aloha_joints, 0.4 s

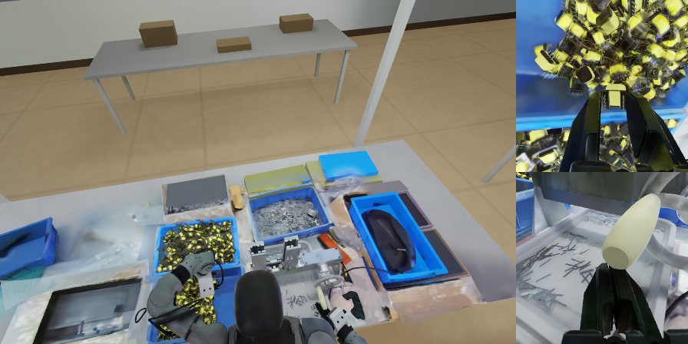R joints 37 -8 -26 -14 24 -23 69, 118 -201 84, 82 53 -21, 54 -84 0, 0. L joints -112 79 -109 -7 8 -33 -82, 240 241 113, -4 35 -94, -29 89 35, 20. Camera -120 5 1100, 67 -3 -74, -8 -100 -3
[-1.954, 1.387, -1.903, -0.116, 0.138, -0.584, -1.429, 0.24, 0.639, -0.141, -0.460, -0.241, 0.420, -0.408, 1.210, 0.00]

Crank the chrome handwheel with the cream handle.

[-2.061, 1.401, -1.965, -0.138, 0.063, -0.617, -1.461, 0.17, 0.639, -0.141, -0.460, -0.241, 0.420, -0.408, 1.210, 0.00]
